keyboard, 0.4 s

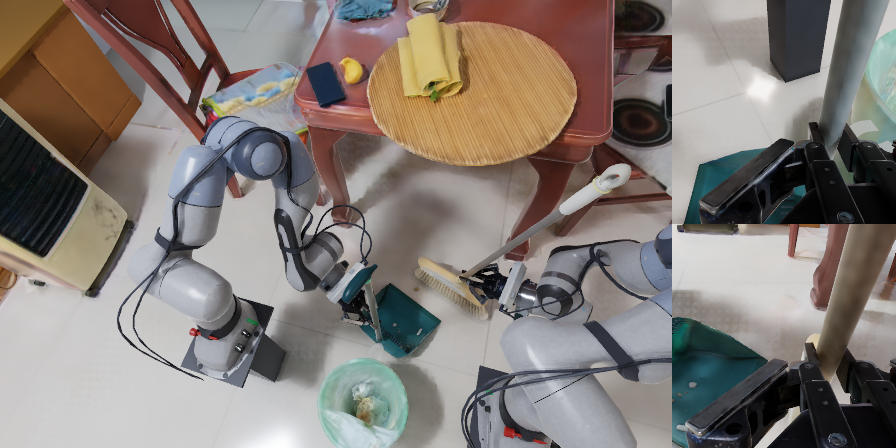R 222 1261 504, -81 29 50, 49 -11 86, 19. L -64 1228 357, 63 51 -59, -68 -1 -74, 19. Camera 1498, -13 86 50, 99 15 0

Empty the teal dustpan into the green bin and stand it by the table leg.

R> x19 L> x19
